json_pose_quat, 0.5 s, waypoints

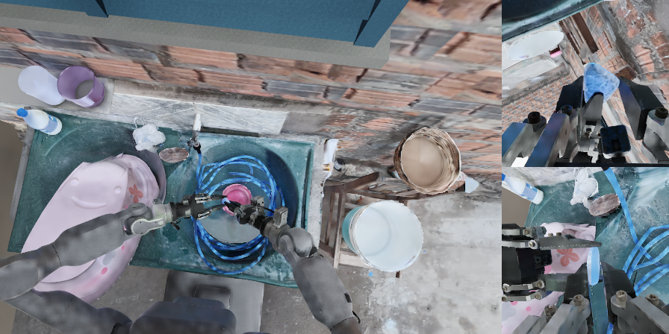R 446 -70 217, 34 79 -50, 45 -61 -65, 13. L 451 -57 212, 32 -88 -35, 87 13 47, 30. Camera 418 -153 1349, 14 1 -99, 12 -99 0
{"right": {"position": [0.446, -0.070, 0.217], "rotation": [0.423, -0.857, -0.133, -0.264], "gripper": 0.013}, "left": {"position": [0.451, -0.057, 0.212], "rotation": [0.536, 0.629, 0.528, -0.197], "gripper": 0.030}}

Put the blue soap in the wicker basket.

{"right": {"position": [0.445, -0.069, 0.218], "rotation": [0.425, -0.856, -0.134, -0.264], "gripper": 0.000}, "left": {"position": [0.451, -0.057, 0.211], "rotation": [0.536, 0.628, 0.529, -0.198], "gripper": 0.053}}
